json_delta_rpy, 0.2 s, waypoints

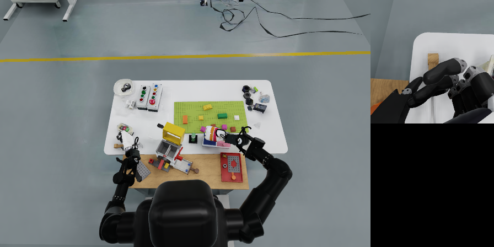R 470 -186 98, -1 -1 -100, 18 98 -2, 18, tips -70 114 181, -80 163 200, -69 120 145, -87 120 134, -108 124 126. L 450 372 50, -1 55 -84, 100 3 0, 32, tips -1 139 171, 4 195 183, 17 143 132, 32 153 122, 53 161 116. Camera 17 -17 1193, 45 -1 -89, -1 -100 0

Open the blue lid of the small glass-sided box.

{"right": {"position": {"x": 0.8, "y": 5.1, "z": 2.8}, "rotation": {"roll": 0.8, "pitch": -0.3, "yaw": 0.4}, "grip": 0.13, "thumb": {"thumb_x": -0.1, "thumb_y": -0.5, "thumb_z": 0.1}, "index": {"index_x": -0.1, "index_y": 0.6, "index_z": 0.1}}, "left": {"position": {"x": 0.0, "y": 0.0, "z": -0.1}, "grip": 0.31, "thumb": {"thumb_x": 0.0, "thumb_y": 0.4, "thumb_z": -0.1}, "index": {"index_x": 0.0, "index_y": -0.1, "index_z": 0.0}, "ring": {"ring_x": 0.0, "ring_y": 0.0, "ring_z": -0.1}}}
